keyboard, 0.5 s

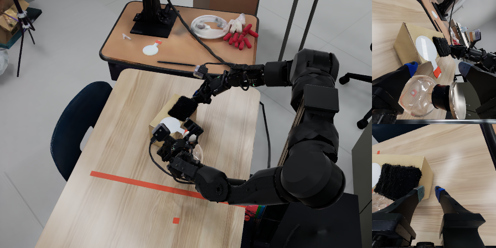R 29 990 916, -74 67 7, 29 22 93, 22. L -21 950 738, -4 37 93, 65 -69 30, 92. Camera 1076, 0 78 63, 100 0 0

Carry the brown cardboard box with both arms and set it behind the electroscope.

R> a6 r12 s7 k1 q1 j1 L> a3 r9 w1
